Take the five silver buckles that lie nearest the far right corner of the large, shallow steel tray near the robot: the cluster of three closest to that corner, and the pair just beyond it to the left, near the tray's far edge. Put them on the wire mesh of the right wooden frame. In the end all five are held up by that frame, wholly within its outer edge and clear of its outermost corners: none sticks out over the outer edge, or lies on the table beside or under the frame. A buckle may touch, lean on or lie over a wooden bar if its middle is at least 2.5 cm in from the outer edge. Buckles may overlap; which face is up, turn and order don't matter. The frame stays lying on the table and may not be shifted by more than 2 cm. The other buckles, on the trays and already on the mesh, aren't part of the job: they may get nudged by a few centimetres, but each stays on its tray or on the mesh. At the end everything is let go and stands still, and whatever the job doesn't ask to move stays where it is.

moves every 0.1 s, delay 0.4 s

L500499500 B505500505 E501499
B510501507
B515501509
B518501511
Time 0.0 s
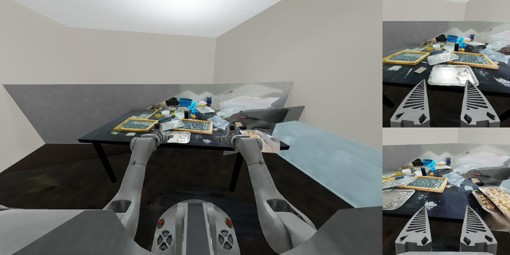C527 R564620440501547588600501499119e553594285 L448616442499544590600500501118e438594284 E500527

B520502512
B521502512
B521502512
B521503512
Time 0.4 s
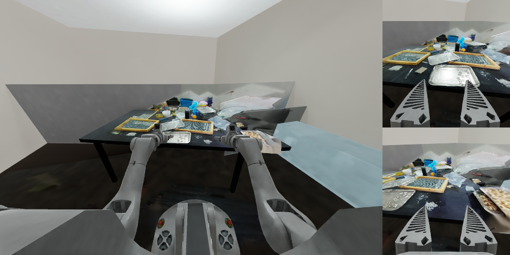C527 R565621442500547588600501499119e554594286 L449616443499544590600500501118e439594286 E500527

B521503512
B521503511
B521503511
B521503512
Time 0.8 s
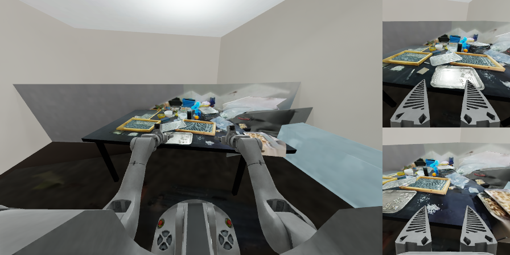C527 R567618444500547588600501499119e556591288 L451613445499544590600500501118e441591287 E500527

B521503512
B521503512
B521503511
B521503511
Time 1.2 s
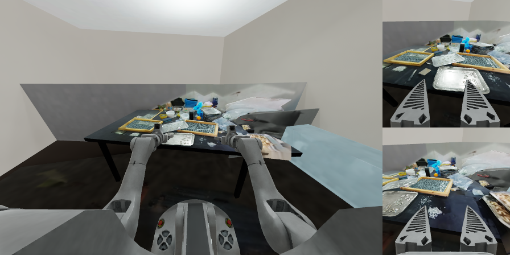C527 R565617442500547588600501500119e555590286 L449612442499544590600500502118e440590285 E500527

B521504512
B521504512
B521504512
B521503512
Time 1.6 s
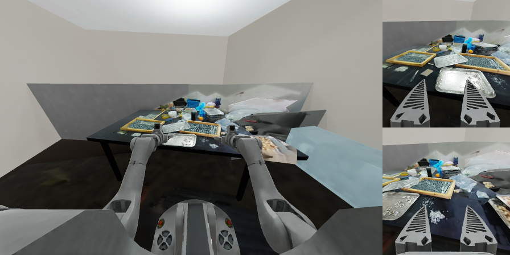C527 R564621441501547588600501499119e553594285 L448616442499544590600500501118e438594284 E500527

B521503512
B521503511
B521503511
B522503511
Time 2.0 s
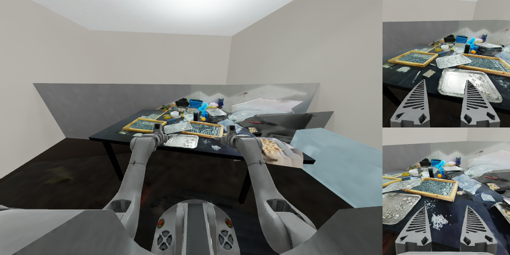C527 R565617441500547588600501500119e555591285 L448613441498544590600500502118e440591283 E500527

B522503512
B522503512
B521503512
B521503512
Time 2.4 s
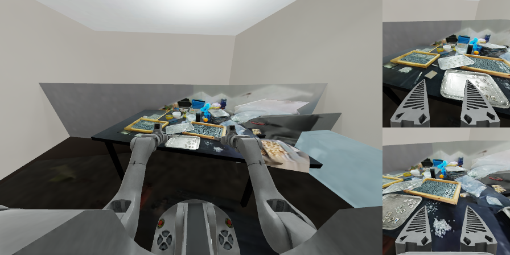C527 R562622442500547588600501499119e551595286 L446617443499544590600500501118e437595285 E500527

B521504512
B521504512
B521504512
B521503511
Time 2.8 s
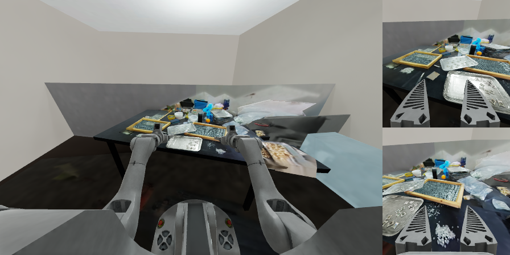C527 R563619442500547588600501500119e552593286 L446615442498544590600500502118e438593284 E500527

B521503511
B521503511
B522503512
B522503512
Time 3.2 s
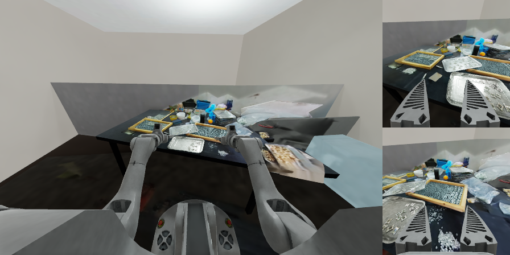C527 R561619442500547588600501499119e550592286 L445614442499544590600500502118e436592285 E500527

B522503512
B522503512
B521503512
B521503512
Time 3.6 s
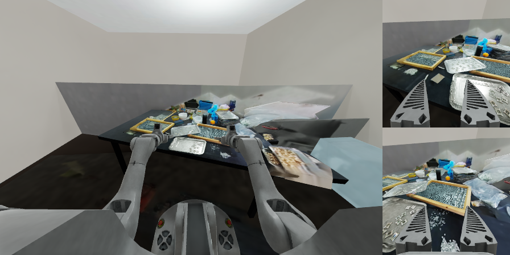C527 R561620440500547588600501499119e550594284 L445616441499544590600500502118e436593283 E500527

B521503511
B521503511
B521503512
B521503512
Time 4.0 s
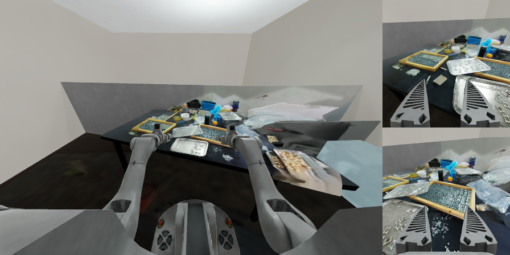C527 R563618441501547588600501499119e552591285 L447613442499544590600500501118e437591285 E500527

B522503512
B522503512
B522503511
B522503511
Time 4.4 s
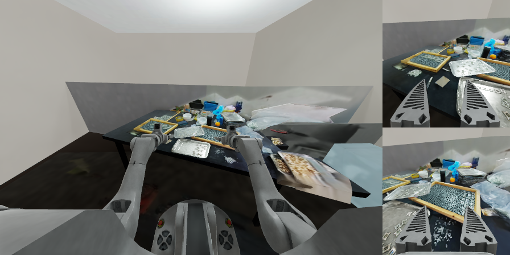C527 R564619439500547588600501499119e553592283 L448614440499544590600500501118e438592282 E500527

B521503511
B521503512
B521503512
B521503512
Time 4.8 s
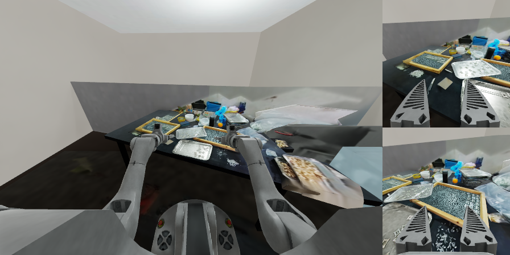C527 R565621437501547588600501499119e553594281 L449616438499544590600500501118e438594281 E500527

B522503512
B522503512
B522503512
B522503512
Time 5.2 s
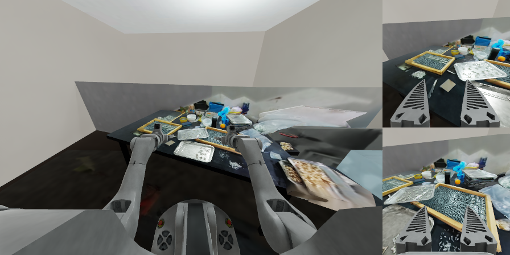C527 R564618442500547588600501500119e554592286 L448614443498544590600500502118e440592285 E500527

B521503511
B521503511
B521503512
B521503512
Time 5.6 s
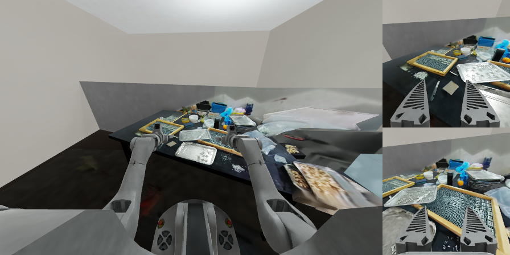C527 R563619443498547588600501501119e555592286 L447614441497544590600500503118e440592283 E500527

B522503512
B522503512
B522503512
B522503512
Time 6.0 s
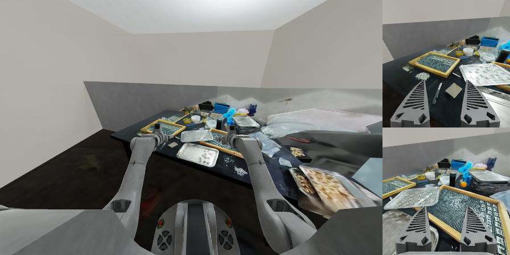C527 R562620440500547588600501500119e552593284 L445615440498544590600500502118e437593282 E500527

B522503511
B522503511
B521503511
B521503512
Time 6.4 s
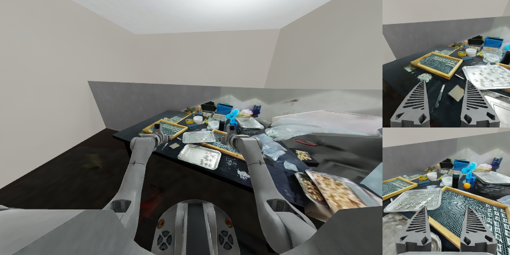C527 R559620441500547588600501500119e549593285 L442615441498544590600500502118e434593284 E500527

B521503512
B522502512
B522502512
B522502512
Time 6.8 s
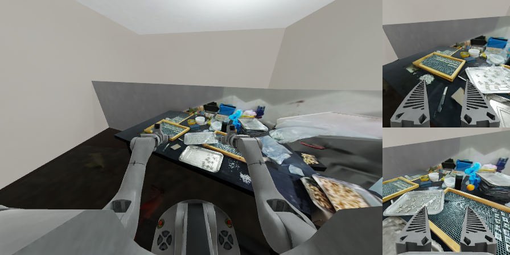C526 R564619445499547588600501500119e555593289 L448615444498544590600500503118e440593287 E500527

B522503512
B522503512
B522503511
B521503511
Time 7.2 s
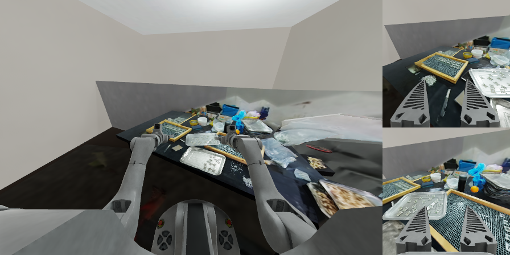C527 R562620440500547588600501499119e551594284 L446616441499544590600500501118e436594284 E500527

B521503512
B521503512
B522503512
B522502512
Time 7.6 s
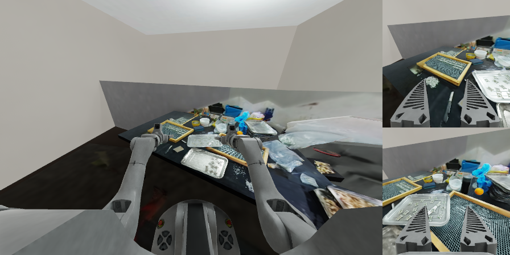C527 R560617441501547588600501499119e548591285 L444613442499544590600500501118e433591284 E500527

B522502512
B522502512
B522503512
B522503511
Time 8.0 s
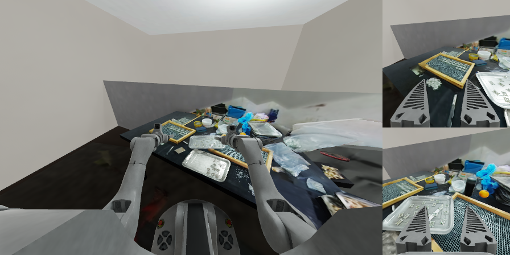C527 R562620440500547588600501499119e551593284 L445616441499544590600500502118e436593284 E500527

B522503511
B522503511
B522503512
B521502512
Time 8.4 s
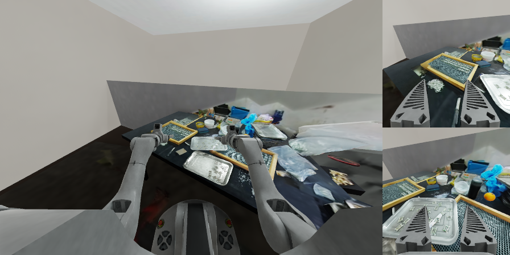C527 R559616443500547588600501499119e548589287 L443611443499544590600500502118e433589286 E500527

B521502512
B521502512
B522503512
B522503512
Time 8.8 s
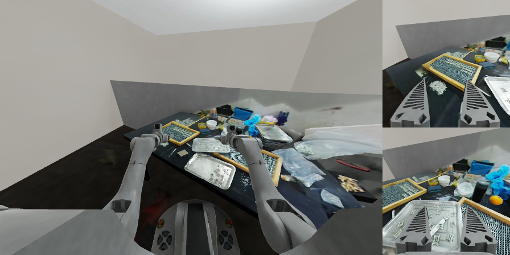C527 R563619443500547588600501499119e552593286 L447615443499544590600500502118e438593285 E500527

B517502508
B512502504
B507501502
hold
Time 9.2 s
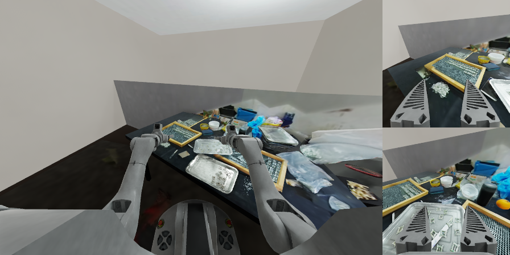C527 R566617439499547588600501500119e557591283 L450613439498544590600500503118e443591281 E500527

hold
R500499494497496497494
R500499488493491495494
R503498483490488493488
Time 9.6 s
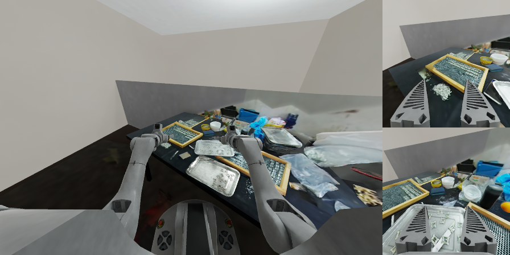C527 R562623440500547588600501499119e552596284 L446618441499544590600500502118e437596283 E500527

R504497479489487491491
R505497474489487491488
R507497471490487491492
R508497468490487491488
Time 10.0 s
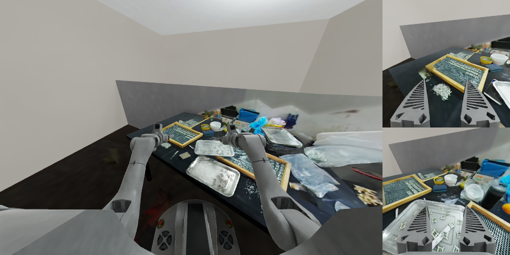C527 R561623437495553585600497508110e558596286 L446618441499544590600500502118e437596283 E500527

R508497465489487491492
R511496464489489490488e591448510
R517496458488488488491e587439510
R522496462489490489500e570445506
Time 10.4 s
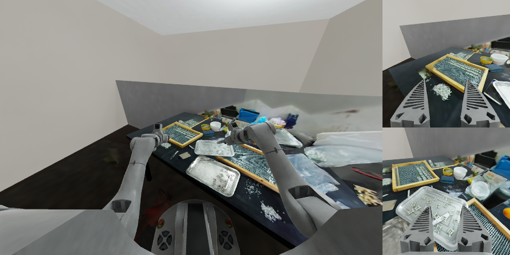C527 R560623424484568572594488533090e578591291 L446618441499544590600500502118e437596283 E500527

R528494460489491489492e560444504
R526489466491491489491e545448503
R518487482496493492500
R510487481496492494492
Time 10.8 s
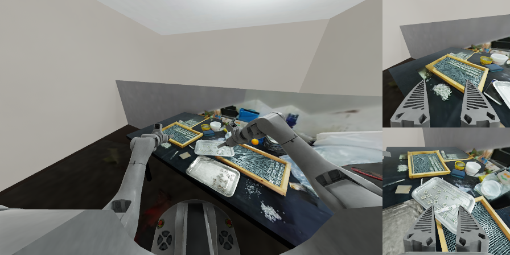C527 R557625411479578559586486549078e599579293 L446618441499544590600500502118e437596283 E500527

R505495469492490493492
R507492478494493494500
R507487482495492495491
R504492471492489494491
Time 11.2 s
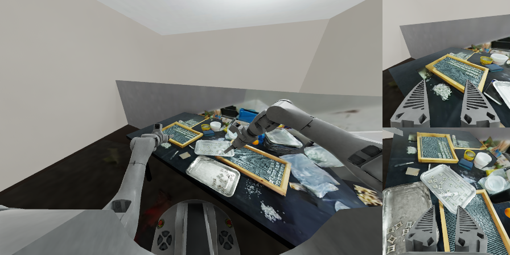C527 R562624398481586547577483562064e613562295 L446618441499544590600500502118e437596283 E500527

R505489482496493495500
R505485485497492494492
R503494471492488493492
R503487488496492495500
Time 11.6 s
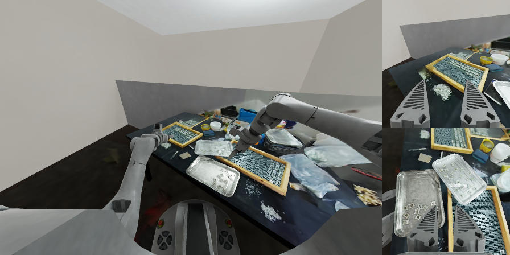C527 R563625386483592534567486573054e618552296 L446618441499544590600500502118e437596283 E500527

R502488490496493495500e499476507
R501494483494491494500
R499488490496492496500
R498492490495492496500
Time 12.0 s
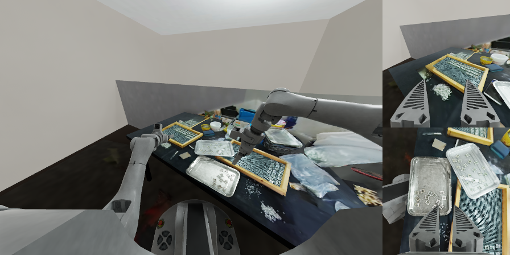C527 R565623376487597522555488583043e620541298 L446618441499544590600500502118e437596283 E500527

R499495490495492496500
R498494494496493496500e495478508
R499495495497494497500e495479507
R498492501499496498500
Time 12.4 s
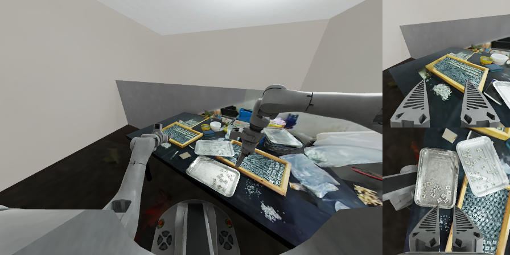C527 R566623367493599511544493589043e619533301 L446618441499544590600500502118e437596283 E500527

R499495499499497498500
R500499496498496498500
R500499494497496498500
R500498495497496498500e496484505
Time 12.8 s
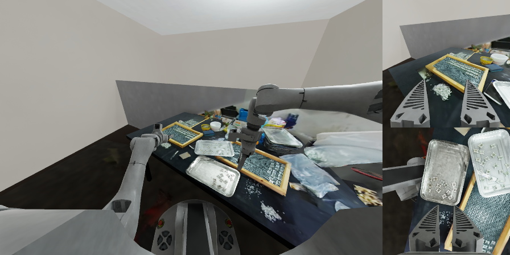C527 R566622365496600505537496593043e618528303 L446618441499544590600500502118e437596283 E500527

R500498498499497498500e497484503
R498495504
R499498501
hold
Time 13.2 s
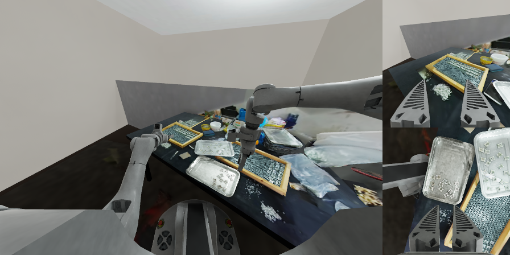C527 R566622361500600500532500595043e616524305 L446618441499544590600500502118e437596283 E500527

hold
hold
hold
hold
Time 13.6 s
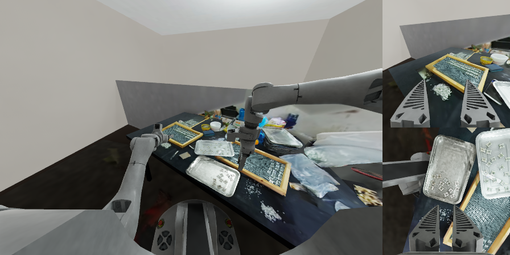C527 R566621362500600501531499595043e615521306 L446618441499544590600500502118e437596283 E500527

hold
R493501509500501500490
R486502518500502500490
R481508523500502500495
R479513524499502500500
R478514523499502500500e473502521
R478519521e474504519
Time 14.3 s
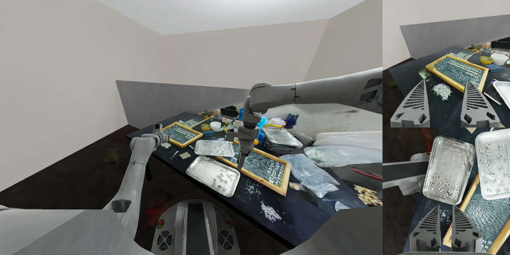C527 R563621366500600501532499595033e612522309 L446618441499544590600500502118e437596283 E500527

R482522523501501500500
R483525518500502500500
R485527512499502501500
R489526508
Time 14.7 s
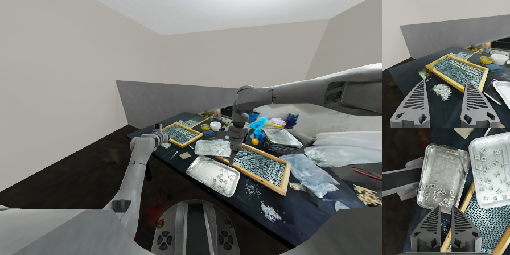C527 R555626376500600501535499594033e602524317 L446618441499544590600500502118e437596283 E500527

R492522505500502500500
R495512503e492501504
R497511499e494499502
R498508506501501500500
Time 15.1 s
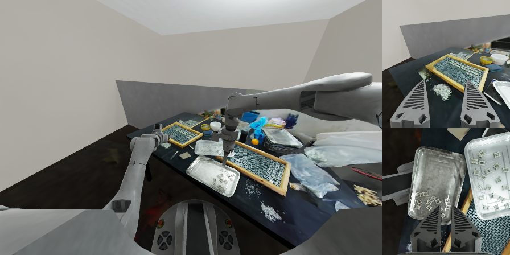C527 R551635381500600501537499593033e595529321 L446618441499544590600500502118e437596283 E500527

R497509504
R497509500
R497507500500501501500
R498507501
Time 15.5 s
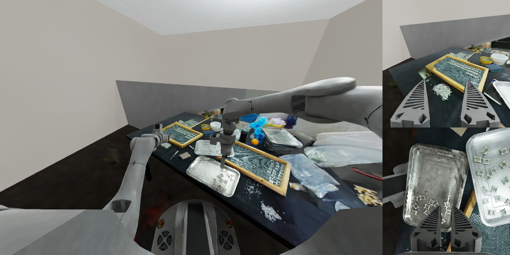C527 R549641383501600501539498592033e592532322 L446618441499544590600500502118e437596283 E500527

R498507500499502501500e496499501
R498505500e496496502
R499502504
R499504503
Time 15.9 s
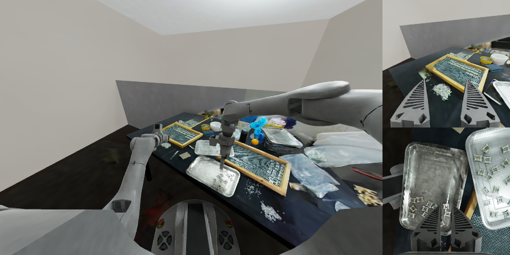C527 R549644383501600501540499592033e591533323 L446618441499544590600500502118e437596283 E500527

R500504501
R500503499
hold
hold
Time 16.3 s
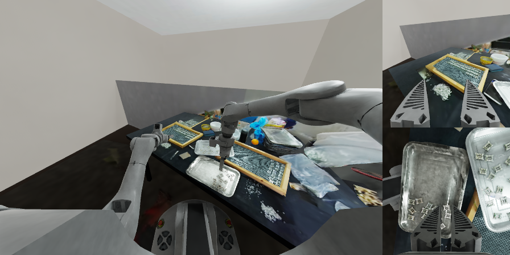C527 R548646383500600500541500591033e590533323 L446618441499544590600500502118e437596283 E500527

hold
hold
hold
hold
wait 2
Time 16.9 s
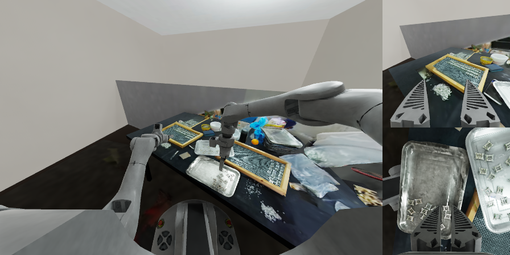C527 R548647383500600500541500591033e590533323 L446618441499544590600500502118e437596283 E500527

R500503500
R500505500
R500504500
R500504501
R500505501
R501504501
R501503501
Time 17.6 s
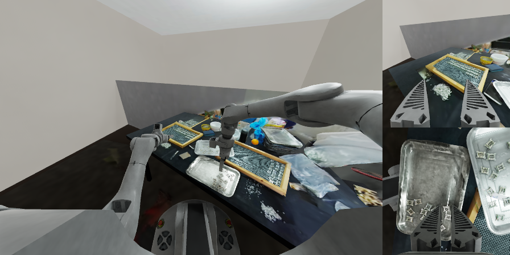C527 R548648383500600500541500591033e590534323 L446618441499544590600500502118e437596283 E500527

R501502501e499495501
R501502501e499494501
hold
hold
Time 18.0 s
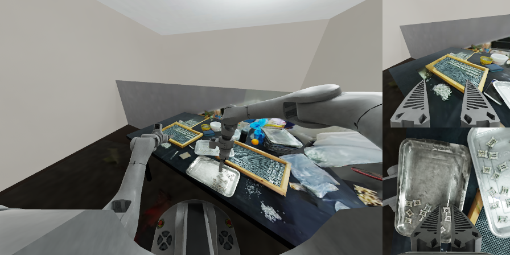C527 R548650383499600500542500591033e589535323 L446618441499544590600500502118e437596283 E500527

R500500501501500499495
R500500501501500499495
R500500500501500500490
R500500500500500500495
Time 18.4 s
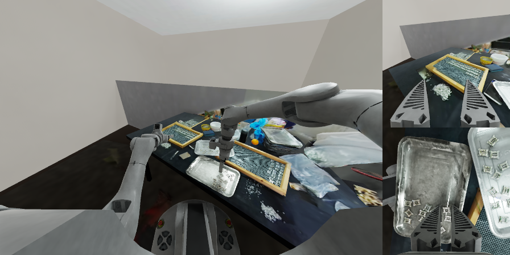C527 R548650383500600500541500591033e589534323 L446618441499544590600500502118e437596283 E500527

R500500501500500500490
R500500501500500500495
R500500500500500500490
R500500500500500500495
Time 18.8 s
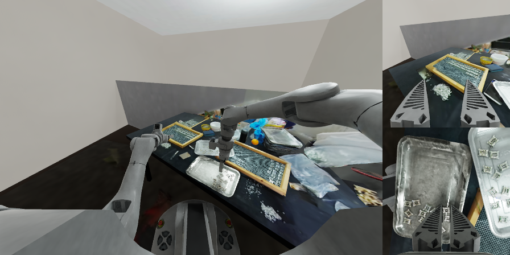C527 R548650383500600501541499591024e589534323 L446618441499544590600500502118e437596283 E500527

R505488501500498500495
R509476502500497500495
R519473509501494500505
R527477513501491500500
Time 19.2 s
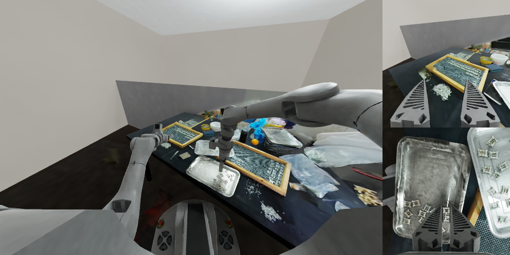C527 R548650383500600501542499591023e590533323 L446618441499544590600500502118e437596283 E500527

R530479513501489501500
R518484510501493501500
R520491510501494501500
R529496511500491500500
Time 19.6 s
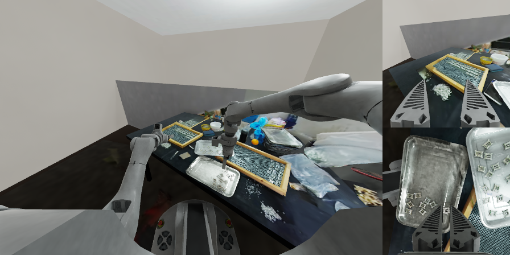C527 R554644384501600500535499594023e593528322 L446618441499544590600500502118e437596283 E500527

R535496513500490500500
R522495510501493501500
R522501509501492501500
R526506510500489500500
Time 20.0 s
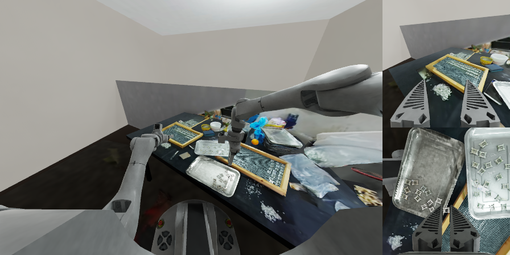C527 R566640388500600500520499598023e599524319 L446618441499544590600500502118e437596283 E500527

R525508508500490500500
R514506503500495500500
R511508502499493500500
R512510502499490500500
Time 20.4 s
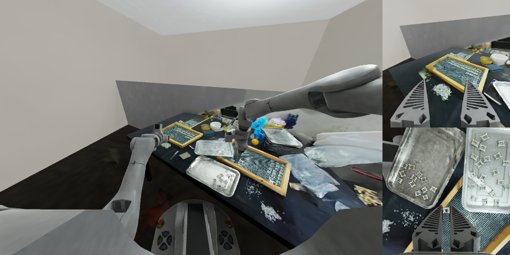C527 R575639392500600501508499600023e602524317 L446618441499544590600500502118e437596283 E500527

R510511501500490500500
R506507501500493500500
R505506501500494500500
R504507500500494500500
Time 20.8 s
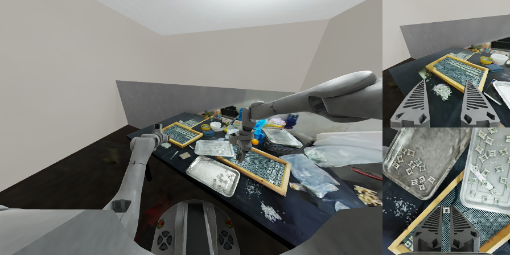C527 R582643395500600501494499600023e603527317 L446618441499544590600500502118e437596283 E500527

R503507499499494500500
R503506500500495500500
R502506500
R501507500
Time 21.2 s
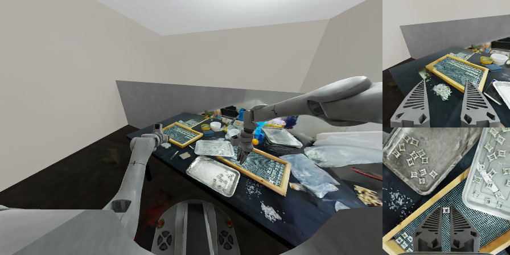C527 R584646395499600501484499599023e603530317 L446618441499544590600500502118e437596283 E500527

R502505500
R501502501500500500514
R500500501500500500513
R500500501500500500508
